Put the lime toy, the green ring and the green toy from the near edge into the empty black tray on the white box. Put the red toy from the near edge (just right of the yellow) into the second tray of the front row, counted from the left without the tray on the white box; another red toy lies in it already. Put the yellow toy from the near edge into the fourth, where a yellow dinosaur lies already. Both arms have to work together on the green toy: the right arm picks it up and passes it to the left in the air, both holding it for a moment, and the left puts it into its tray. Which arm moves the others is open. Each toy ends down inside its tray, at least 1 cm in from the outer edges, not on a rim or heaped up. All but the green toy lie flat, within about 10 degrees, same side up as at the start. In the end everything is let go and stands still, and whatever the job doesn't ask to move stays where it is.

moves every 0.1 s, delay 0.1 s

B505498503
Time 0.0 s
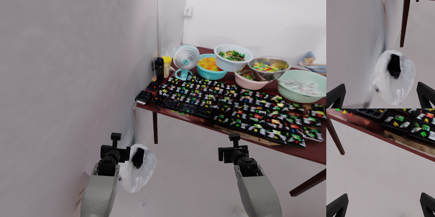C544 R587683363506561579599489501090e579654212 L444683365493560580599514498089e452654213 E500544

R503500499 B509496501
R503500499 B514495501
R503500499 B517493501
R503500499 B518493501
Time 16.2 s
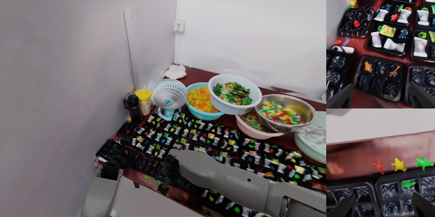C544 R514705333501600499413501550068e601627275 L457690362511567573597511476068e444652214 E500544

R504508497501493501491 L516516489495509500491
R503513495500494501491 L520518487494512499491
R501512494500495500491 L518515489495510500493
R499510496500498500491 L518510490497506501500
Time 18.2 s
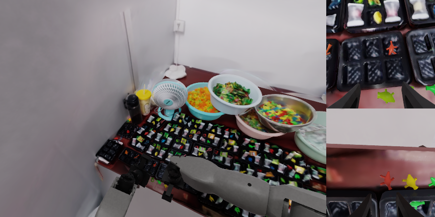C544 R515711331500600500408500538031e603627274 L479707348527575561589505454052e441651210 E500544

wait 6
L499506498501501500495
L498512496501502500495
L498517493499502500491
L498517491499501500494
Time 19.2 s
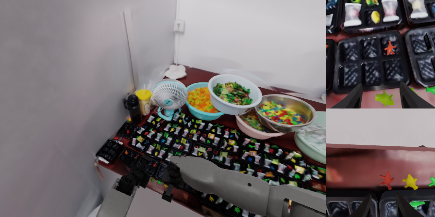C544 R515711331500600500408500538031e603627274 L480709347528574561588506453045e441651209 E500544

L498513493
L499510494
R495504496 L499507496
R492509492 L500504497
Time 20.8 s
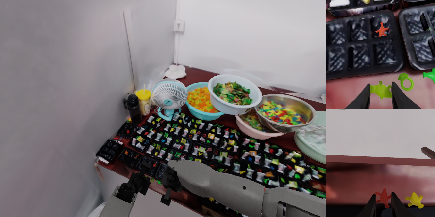C544 R514717329502600499408502539019e600629273 L480714341529575560588505452026e441651205 E500544

R495496498500500502495 L482475514501493500505
R494491496501500502495 L474482524502488499500
R496490496500500501505 L476490522501488499500
R495486500 L483492521501489498500
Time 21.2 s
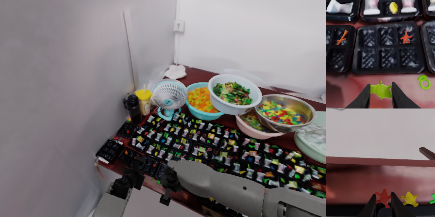C544 R513717328500600500407500537019e602630275 L471708346520574564593506464026e444653205 E500544

R494482505 L482493523501488498500
R493480508 L477493524501487498500
R484485518 L477491525501488498500
R474492524501499500500 L478491525501488498500
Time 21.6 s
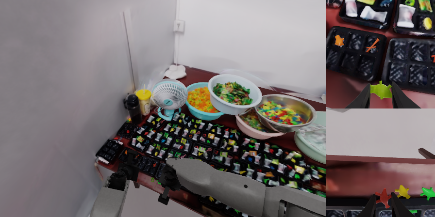C544 R511712329501600499407501538019e600630276 L462706354510573568598505480026e451654209 E500544

R466495526 L478492525501487498500
R465494525500498501500 L479492525501487498500
R467495526 L480492524501488498500
R469496527500499500500 L479492524501488498500
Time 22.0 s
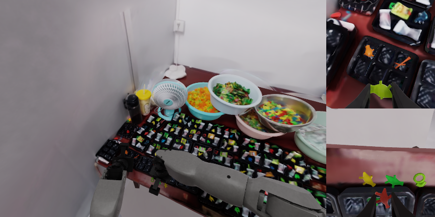C544 R500711338501600499407501536019e588629281 L452703363499572569600504498026e458654217 E500544

R479496518 L487494516501493499500
R477494517501499501500 L486495516501493499500
R474496521500498501500 L481496519501490498500
R473498526 L475498521501487498500
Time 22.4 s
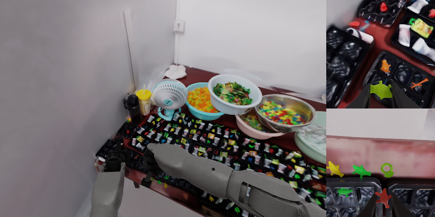C544 R491709345501600499407501536019e575626285 L444701370491571569599503510026e461653224 E500544

R476494518 L488494518502492498500
R480495511 L490493518502493498500e499497517
R485501509 L485497516501492498500e496497518
R492505510500500499500 L479499514501492500500
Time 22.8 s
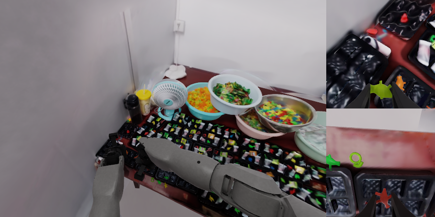C544 R482709352500600500406500534019e564623288 L438700376484571569597500524026e464652232 E500544

R493503508 L478496514501492500500
R492500507 L487495511501494499500
R494497505 L495498510501496499500e495498510
R497497502 L498501508501497499500e493498507
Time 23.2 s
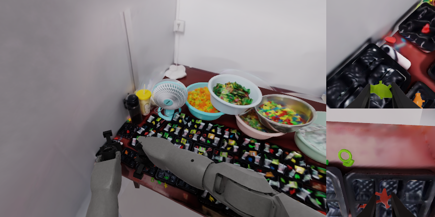C544 R480711354501600499406501535019e559622288 L430700379476570567594500534026e464651237 E500544

R500498502 L494504506
R501499502 L486501505501497501500
R501498501 L487499506501496500500
R500498501 L492499506501497500500
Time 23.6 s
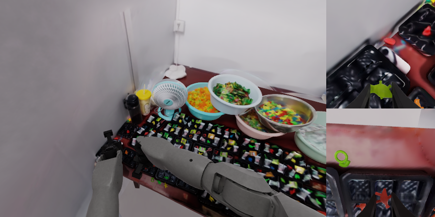C544 R479711354500600499406501535019e558622288 L429702381475570566593499536026e463650239 E500544

R501499502 L494499506501498500500e492498506
R501499502 L497499504e492499503
L498499503
L493497502
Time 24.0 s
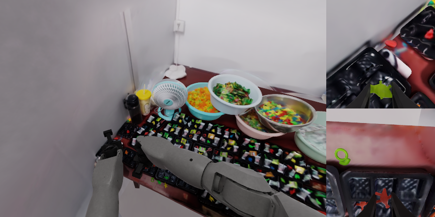C544 R479710355500600500406501535019e558622288 L429703382474570566592498538026e462650240 E500544

L495497502
L496497502
L496497501
L497498501
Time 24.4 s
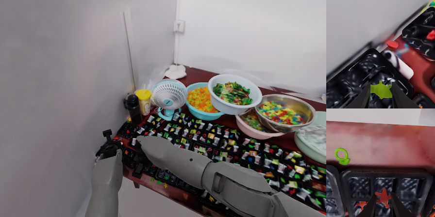C544 R479710355500600500406501535019e558622288 L428702383473570566592498539026e462650241 E500544

L498498501
hold
hold
hold
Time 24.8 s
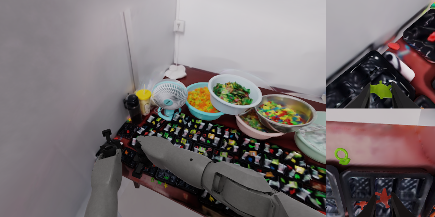C544 R479710355500600500406501535019e558622288 L427702383473570566592499539026e462650241 E500544

hold
R500506501 L497505501500496500500
R499512502 L494510502500493500500
R500513501 L497512502500495499500
R497509499 L507511502
R498506499 L507508501e494500500
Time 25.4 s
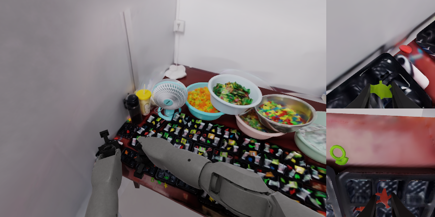C544 R481714356501600500406501535019e556622288 L423705383468569564589499545026e463649243 E500544

R498505499 L504506501e492500500
R499504498500499500514 L501503500499501500514
R500503498500499500508 L495501498499500501508
R500502498 L498500500
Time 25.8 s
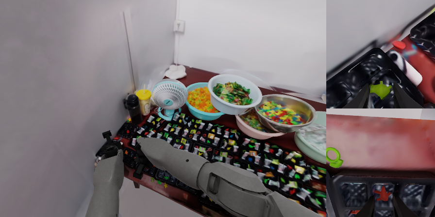C544 R480716356501600500406501533025e556623289 L426708383469570564589498545033e463650243 E500544

hold
R500490499 L501491500
R500479499 L501482499
R511477492500497500504 L508477495501503500500
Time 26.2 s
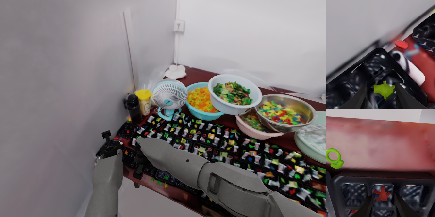C544 R479715355501600500405501532027e558623289 L426707383469571564589499545034e462651242 E500544

R524481486500494501500 L514479490501506501500e488505479
R525491491500495500500 L512491489500505501500e487504482
R529499490500495499500 L511503483498507501500
R531501482500492499500 L511504480498509502500
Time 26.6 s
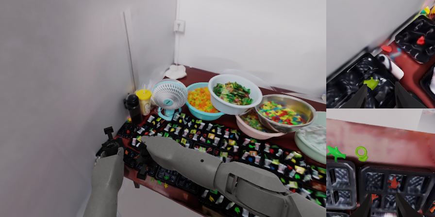C544 R485706352500600501404500527030e569622288 L431697382474569567593499538034e458650238 E500544

R530499475499489500500 L519501480499511502500
R523501484499494500500 L514503486499507501500
R526500487500495499500 L513504485499507501508
R529498483500492500500 L518502483500509502508
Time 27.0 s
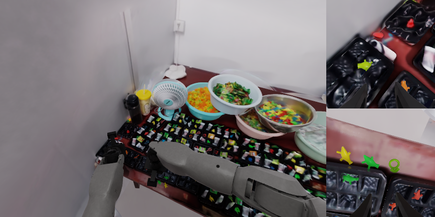C544 R494706344500600500401500515030e583623286 L437698376480570569596501527036e454652230 E500544

R530497477500490501500 L521500481500511502505
R524501485500494499500 L512504484499507501500
R518509488500497499500e517498497 L514506482499508502500
R511514487500496500500e511500496 L521505479499512502500e476498479
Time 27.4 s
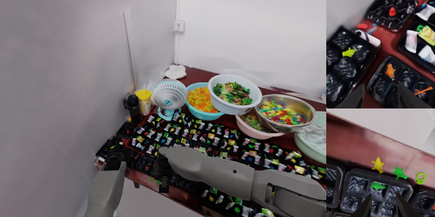C544 R505707338501600500400501504030e595624285 L444700369487570570599503516041e452654223 E500544

R506511487500496501500 L522504481499511501500e476498482
R504507494 L515507481499509502500
R501506497 L511505483500508503500
R500505498 L516504485500509501500
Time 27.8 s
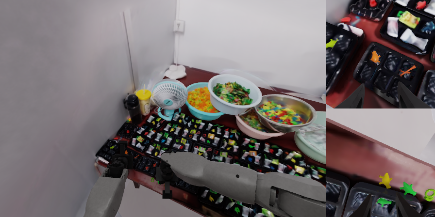C544 R507711334500600500400500500030e598624284 L452702363495570571600505502041e445653217 E500544

R499505497 L513504487500507501500
R499504497 L507502491500504501500
R500503499 L505501493500503501500
L507502493500504500500
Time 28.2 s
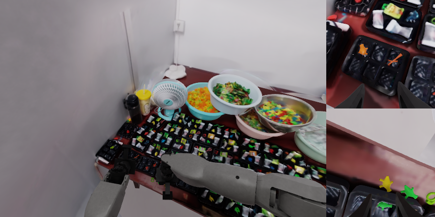C544 R507712334500600500400500500030e598624284 L456703359500570571600507494041e441652214 E500544

L509502493500504500500
L506502493500503501500
L506502494500503501500e489497498
L507502494500503500500e488497498
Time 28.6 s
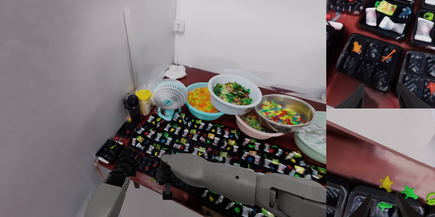C544 R507712334500600500400500500030e598625284 L459703357503570571599507489041e439652212 E500544

L504501495500503500500
L500498498
hold
L502501498
